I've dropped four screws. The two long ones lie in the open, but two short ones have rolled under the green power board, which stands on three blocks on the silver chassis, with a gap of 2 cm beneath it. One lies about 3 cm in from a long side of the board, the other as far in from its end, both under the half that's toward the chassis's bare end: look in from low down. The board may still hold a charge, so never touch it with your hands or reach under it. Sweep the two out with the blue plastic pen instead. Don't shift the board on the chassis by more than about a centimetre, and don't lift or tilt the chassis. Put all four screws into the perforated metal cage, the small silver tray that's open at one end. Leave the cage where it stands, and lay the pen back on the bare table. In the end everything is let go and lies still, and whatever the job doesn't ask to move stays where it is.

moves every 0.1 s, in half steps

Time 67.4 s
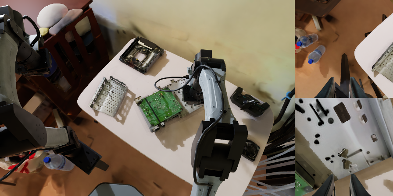C564 R547684332499600498600501503019 L413648346496598518597500525018

hold
R499510498
R499518498
R500520494
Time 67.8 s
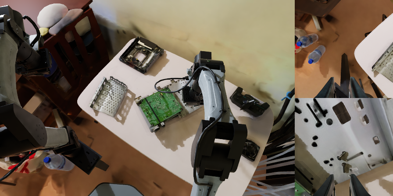C564 R547686331499600498600501503019 L413648346496598518597500525018

R501512496
R501508496
R500508500
R501508497
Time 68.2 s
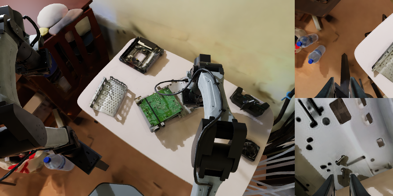C564 R547690331499600498600501503019 L413648346496598518597500525018

R501510497
R501508497
hold
hold
